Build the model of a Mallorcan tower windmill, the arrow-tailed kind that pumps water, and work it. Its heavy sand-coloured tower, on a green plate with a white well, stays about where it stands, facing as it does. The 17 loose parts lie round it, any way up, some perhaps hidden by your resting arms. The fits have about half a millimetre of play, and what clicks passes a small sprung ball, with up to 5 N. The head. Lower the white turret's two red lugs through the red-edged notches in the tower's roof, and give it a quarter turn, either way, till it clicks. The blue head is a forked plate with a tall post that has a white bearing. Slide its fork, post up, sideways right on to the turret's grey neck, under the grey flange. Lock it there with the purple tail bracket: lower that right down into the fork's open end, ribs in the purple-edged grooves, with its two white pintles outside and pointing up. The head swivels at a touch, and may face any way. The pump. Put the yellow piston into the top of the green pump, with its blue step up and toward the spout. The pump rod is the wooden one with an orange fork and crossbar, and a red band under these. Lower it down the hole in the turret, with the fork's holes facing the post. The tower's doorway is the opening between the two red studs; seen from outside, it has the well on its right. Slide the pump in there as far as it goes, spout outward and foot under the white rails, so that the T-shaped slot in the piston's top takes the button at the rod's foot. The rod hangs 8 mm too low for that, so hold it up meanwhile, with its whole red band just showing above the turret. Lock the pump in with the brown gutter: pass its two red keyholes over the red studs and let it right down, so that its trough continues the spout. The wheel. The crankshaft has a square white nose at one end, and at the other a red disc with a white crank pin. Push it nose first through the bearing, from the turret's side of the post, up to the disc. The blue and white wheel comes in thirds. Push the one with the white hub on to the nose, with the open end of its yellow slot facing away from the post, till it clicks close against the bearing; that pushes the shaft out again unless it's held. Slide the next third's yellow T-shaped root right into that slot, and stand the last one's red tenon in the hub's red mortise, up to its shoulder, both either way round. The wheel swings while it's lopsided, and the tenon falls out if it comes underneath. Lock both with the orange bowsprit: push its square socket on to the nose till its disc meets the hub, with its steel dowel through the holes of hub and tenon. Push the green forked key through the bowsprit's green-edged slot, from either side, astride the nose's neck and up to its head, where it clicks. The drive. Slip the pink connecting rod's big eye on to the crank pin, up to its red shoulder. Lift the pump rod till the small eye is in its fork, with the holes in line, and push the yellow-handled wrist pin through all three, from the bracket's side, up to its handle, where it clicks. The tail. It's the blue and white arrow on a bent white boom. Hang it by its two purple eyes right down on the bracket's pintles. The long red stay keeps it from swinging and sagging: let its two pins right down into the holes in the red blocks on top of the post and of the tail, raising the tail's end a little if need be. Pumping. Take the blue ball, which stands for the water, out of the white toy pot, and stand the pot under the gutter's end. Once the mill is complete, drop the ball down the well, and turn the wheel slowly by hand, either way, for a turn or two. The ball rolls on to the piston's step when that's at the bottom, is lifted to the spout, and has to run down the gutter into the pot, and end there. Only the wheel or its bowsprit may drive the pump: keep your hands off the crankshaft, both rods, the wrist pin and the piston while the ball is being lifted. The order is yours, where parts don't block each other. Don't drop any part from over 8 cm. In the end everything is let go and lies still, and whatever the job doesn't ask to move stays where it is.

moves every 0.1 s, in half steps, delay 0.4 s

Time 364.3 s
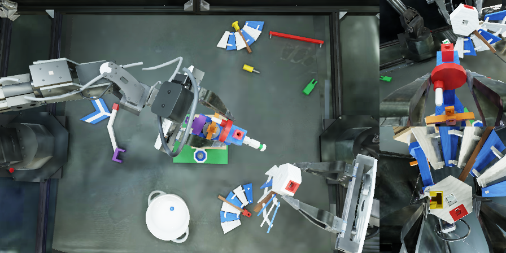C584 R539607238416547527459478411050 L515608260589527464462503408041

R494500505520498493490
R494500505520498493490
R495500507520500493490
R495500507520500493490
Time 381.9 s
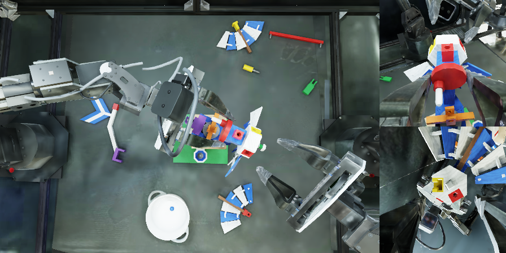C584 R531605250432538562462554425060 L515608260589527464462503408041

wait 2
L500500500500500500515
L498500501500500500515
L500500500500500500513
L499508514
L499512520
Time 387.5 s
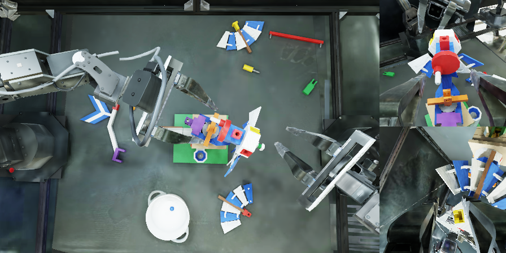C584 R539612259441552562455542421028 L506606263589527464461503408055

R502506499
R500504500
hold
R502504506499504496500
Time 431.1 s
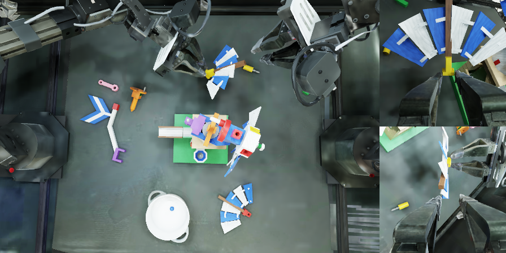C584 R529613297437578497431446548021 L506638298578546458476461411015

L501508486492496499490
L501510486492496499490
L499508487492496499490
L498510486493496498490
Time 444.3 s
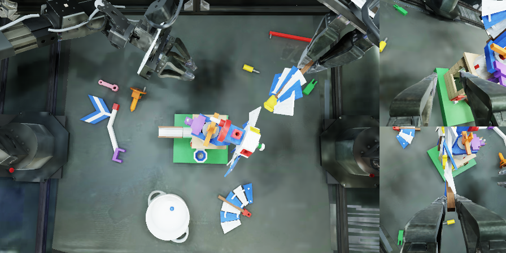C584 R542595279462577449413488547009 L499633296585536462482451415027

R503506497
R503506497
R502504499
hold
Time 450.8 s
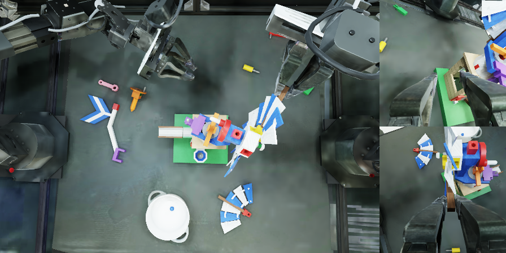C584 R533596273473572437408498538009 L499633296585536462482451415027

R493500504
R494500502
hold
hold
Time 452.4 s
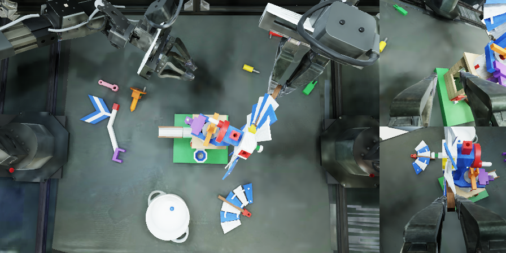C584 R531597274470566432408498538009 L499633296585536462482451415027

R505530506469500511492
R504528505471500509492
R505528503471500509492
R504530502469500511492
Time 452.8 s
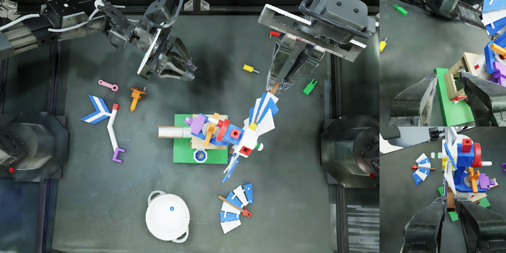C584 R532601276466552422408497539009 L499633296585536462482451415027

R504526502474500510492
R504526502474500510492
R504528499471500509492
R504528499473500508492
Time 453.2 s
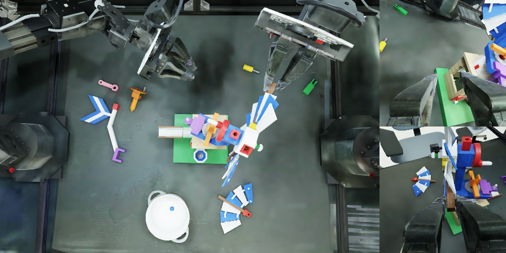C584 R532605276464537415408497538009 L499633296585536462482451415027

R504526499474500510492
R505524496475500508492
R503522497478500508492
R503520497480500507492
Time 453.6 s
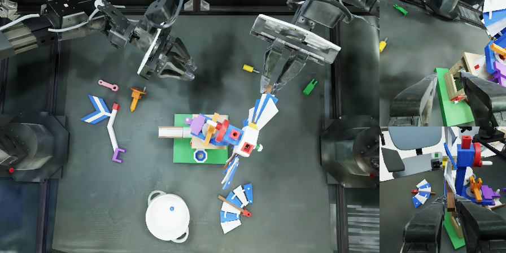C584 R532610277462518409408498538009 L499633296585536462482451415027

R505518496481500506492
R503516495483500504492
R505514493484500506492
R503514495486500505492
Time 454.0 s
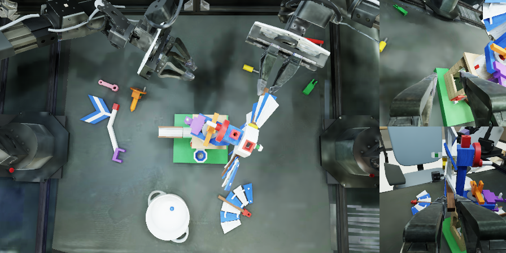C584 R532613276462504408407497538009 L499633296585536462482451415027

R503512495487500503492
R502510493487500503492
R503510495490500504492
R505508493490500504492
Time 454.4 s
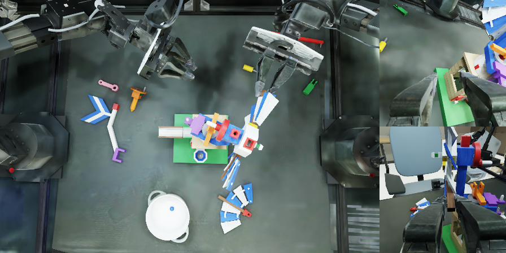C584 R531615276462495408408497538009 L499633296585536462482451415027

R503510492491500502492
R502510493490500504492
R503510492490500504492
R503510492490500504492
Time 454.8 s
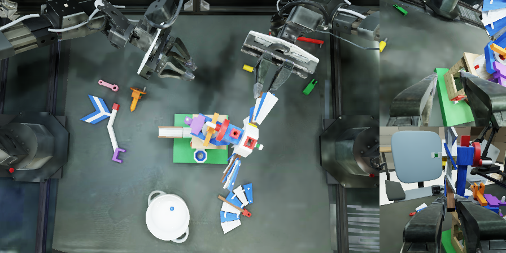C584 R531617276462489408408498538009 L499633296585536462482451415027

R503508492490500504492
R503508492490500504492
R505508493490500504492
R503508492489500502492
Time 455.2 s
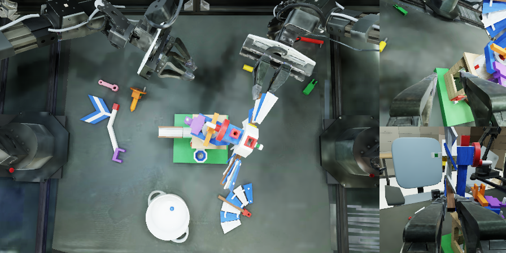C584 R531618275462483409408497539009 L499633296585536462482451415027

R503506495491500502492
R503506495
R505504496
R505502496
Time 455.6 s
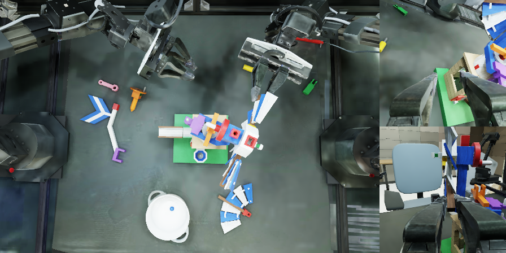C584 R531619274463478410408497539009 L499633296585536462482451415027

R505502496
R506502495
R505502496
hold
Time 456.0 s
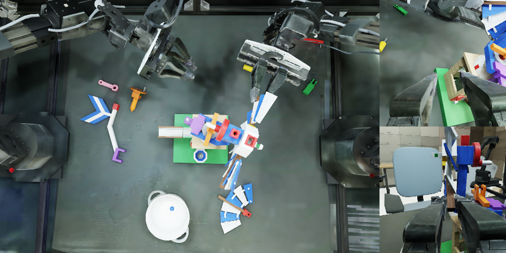C584 R530620274463475410408497539009 L499633296585536462482451415027

hold
R503498500500500500515
R501498502500500500515
R503498500502498499512
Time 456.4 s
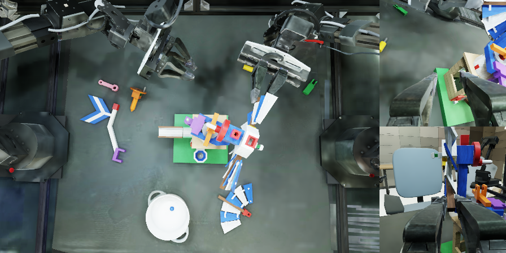C584 R531620274463475411408498539009 L499633296585536462482451415027

hold
hold
hold
hold
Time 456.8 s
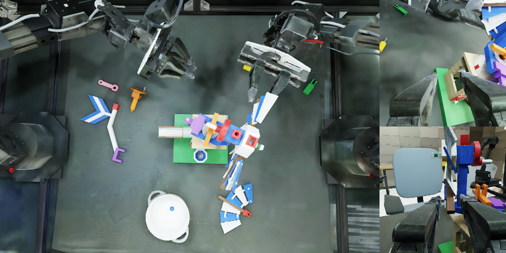C584 R531620274463475411408498539023 L499633296585536462482451415027

R502498509
R505500514
R506504519
R506506519
R505508514
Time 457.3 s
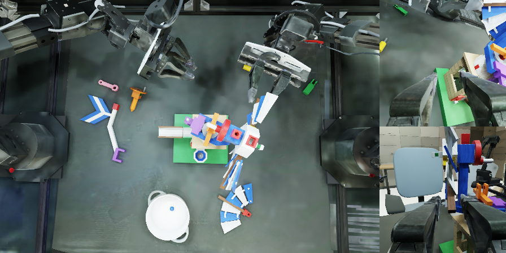C584 R531620274463475410408498538023 L499633296585536462482451415027

R503508513
R502508514
R502508514
R502510514
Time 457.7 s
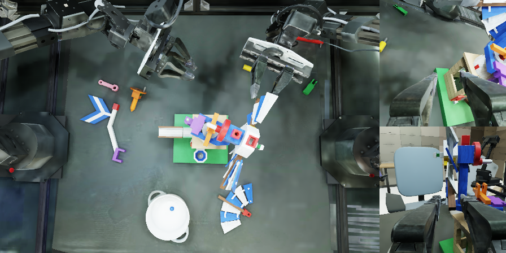C584 R532620276463476410408497538023 L499633296585536462482451415027

R503510513
R502508511
R502508511
R501508510
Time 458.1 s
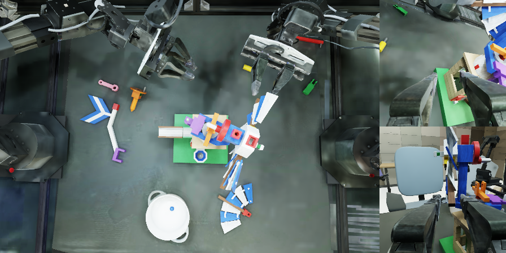C584 R533620278464476410408497538023 L499633296585536462482451415027

R499508511
R502508511
R502508511
R502508511
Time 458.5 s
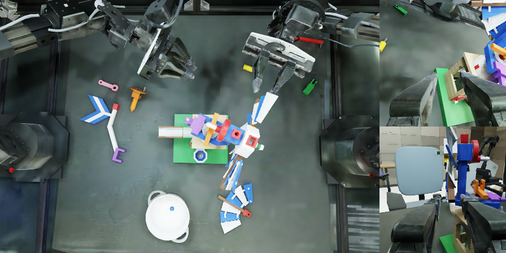C584 R534621279464476410408497538023 L499633296585536462482451415027

R501508510
R502508511
R501506510
R499506508
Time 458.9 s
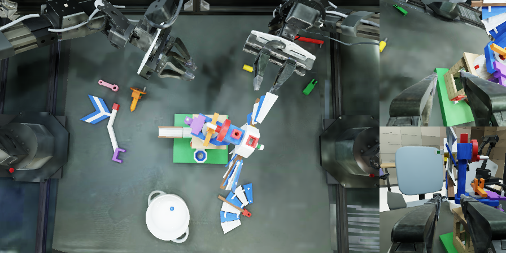C584 R535621281464476410408497538023 L499633296585536462482451415027

R500506506
R498506504
R498506504
R498506504
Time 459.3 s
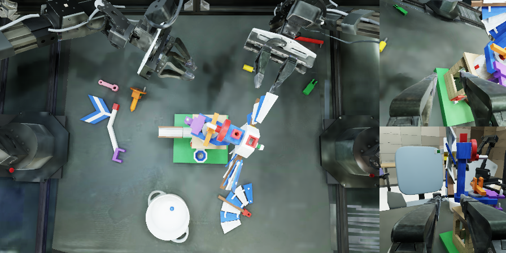C584 R535622282464476410408497538023 L499633296585536462482451415027

R498504501
hold
hold
hold
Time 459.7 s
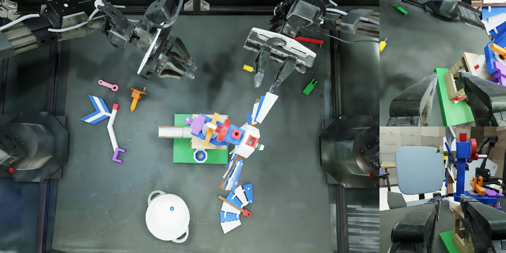C584 R535622282464475410408498538023 L499633296585536462482451415027

hold
R494500511502506499500
R488500523503510497500
R484502530505514496500
R482502531506516495500
R482502531506516495500
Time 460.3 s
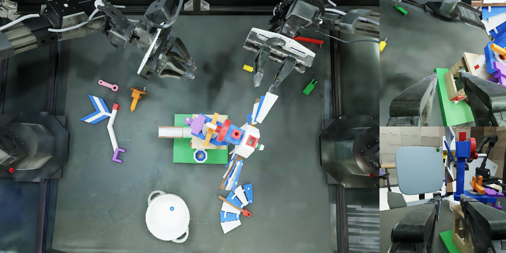C584 R535622283463475410408498538023 L499633296585536462482451415027

R487500525505512496500
R487498525505512496500
R485496529505512496500
R485496532506514495500
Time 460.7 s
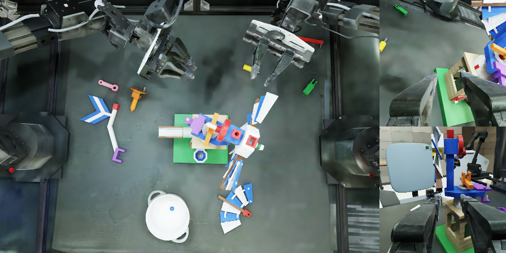C584 R532623287456479413411500545023 L499633296585536462482451415027

R486498533506516495500
R485496534506516495500
R488494529505514496500
R490506516507510486500
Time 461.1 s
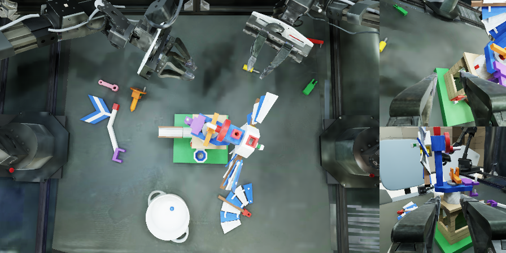C584 R530623292450483415414502551023 L499633296585536462482451415027

R494518502509508474500
R496516495509506477500
R501512486508502482500
R507510478505498485500
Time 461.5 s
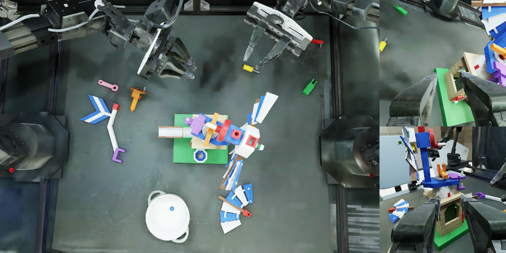C584 R528625297441488420419506558023 L499633296585536462482451415027

R509512471505496485500
R509512468505494485500
R508514467505492485500
R503506473504494489500
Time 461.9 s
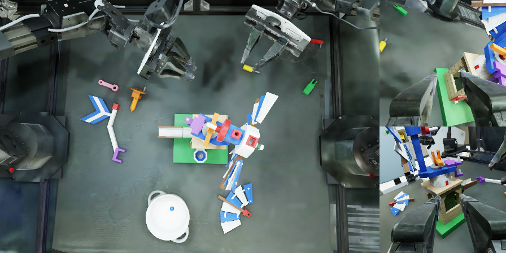C584 R528629297439498421421515560023 L499633296585536462482451415027

R506506471502494490500
R509508471504494489500
R512512468505494488500
R512512465507494486500
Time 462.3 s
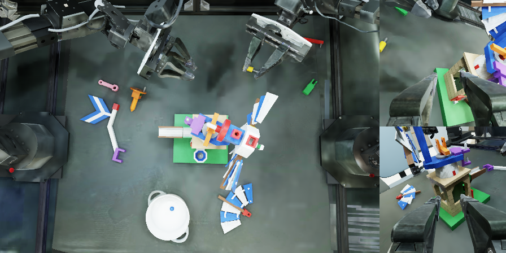C584 R530632293442505419421522558023 L499633296585536462482451415027

R512512465505494485500
R509508471504494489500
R510510472504494489500
R513512470505492488500
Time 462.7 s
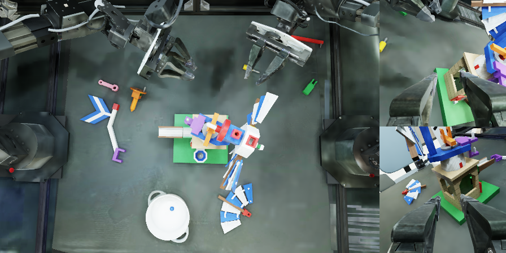C584 R531635290445511417422527556023 L499633296585536462482451415027

R515512468507492486500
R515514466505492488500
R516514467505492488500
R513512473505494490500
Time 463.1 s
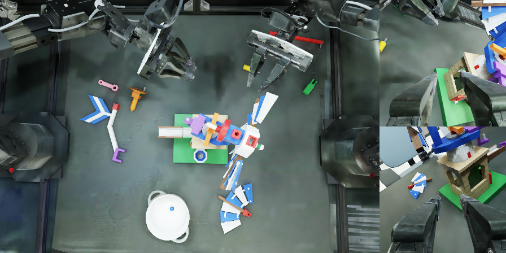C584 R534638286449518416423534554023 L499633296585536462482451415027

R515510474506494489500
R518512471505492488500
R519512470507492486500
R521514469507492486500
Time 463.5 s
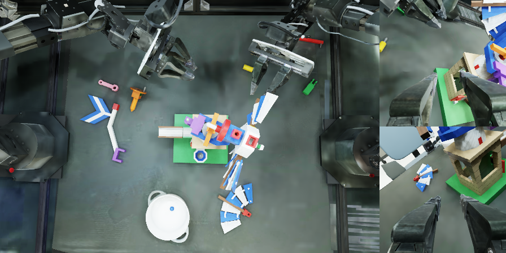C584 R537641282454523414424539551023 L499633296585536462482451415027

R522514470507492486500
R520512472505494490500
R520512474505494490500
R522514473506492489500
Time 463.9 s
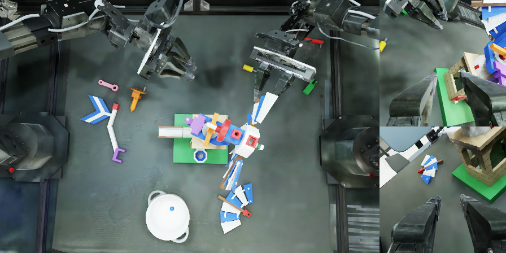C584 R540644278460530413426544550023 L499633296585536462482451415027

R523514472508492488500
R523514472508492488500
R523514472508492488500
R523514475505492488500
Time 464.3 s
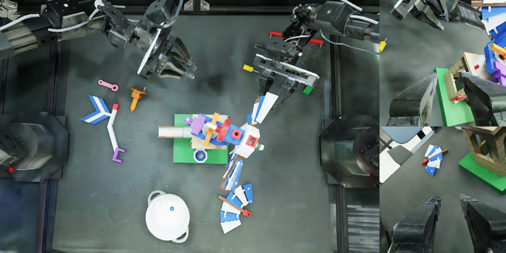C584 R543647275464534413427548549023 L499633296585536462482451415027

R524514476506492489500
R526512475506492489500
R527514476506492489500
R529514475508490488500
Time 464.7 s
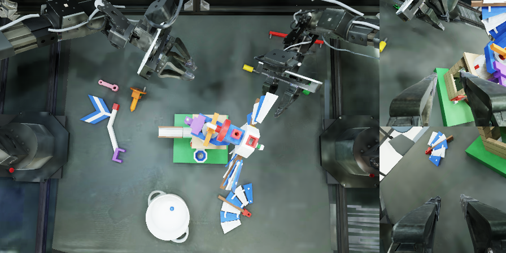C584 R547650272470540413430552548023 L499633296585536462482451415027

R529514475508490488500
R524512476506492489500
R527514476506492489500
R528512478508490488500
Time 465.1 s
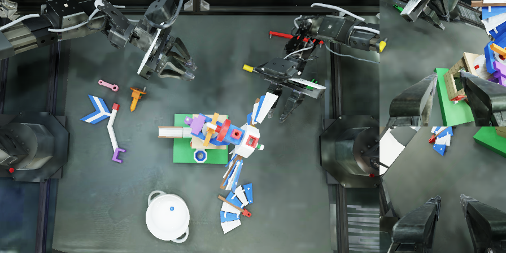C584 R551653269477545414432556548023 L499633296585536462482451415027

R530512477509488486500
R531512475509488486500
R530512477508490488500
R531510478509488486500
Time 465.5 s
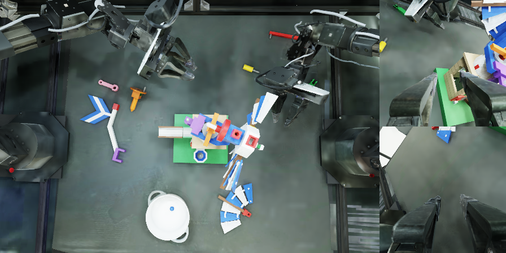C584 R556655267485551415435559547023 L499633296585536462482451415027

R531510478513486481500
R533508477514484480500
R525506481509486486500
R527506482514482488500
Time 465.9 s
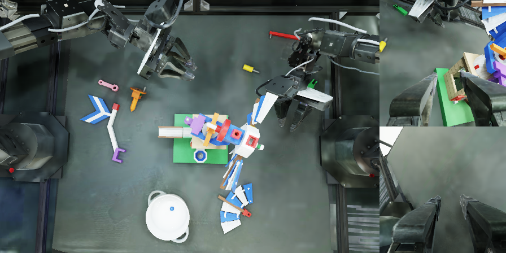C584 R561657264494557418438563548023 L499633296585536462482451415027

R531506481520478483500
R522504483515480487500
R522506483516474491500
R524510485520468493500
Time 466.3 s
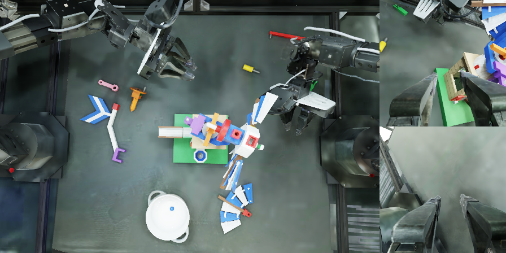C584 R566659262507563423442565548023 L499633296585536462482451415027

R522510486526462493500
R522510489526460493500
R520508493526460496500
R517508496524460497500
